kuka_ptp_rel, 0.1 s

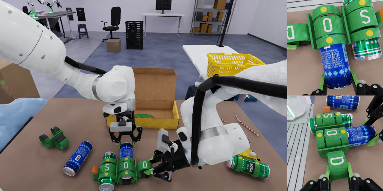R joints 51 -7 1 -158 124 152 -152, 252 -17 42, 10 78 -62, 99 -5 9, 34. L joints 9 17 -47 -125 -5 121 143, 345 78 33, -38 -4 -92, -7 100 -1, 54. Camera -113 2 595, 84 1 -54, 2 -100 1

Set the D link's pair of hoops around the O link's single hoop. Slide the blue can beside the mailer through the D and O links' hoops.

R: PTP_REL {A1 -0.17, A2 0.23, A3 -0.11, A4 0.29, A5 0.35, A6 0.10, A7 -0.29}
R: GRIP(0.0)
L: PTP_REL {A1 -0.05, A2 0.33, A3 0.04, A4 0.06, A5 0.14, A6 0.10, A7 -0.13}
L: GRIP(13.2)
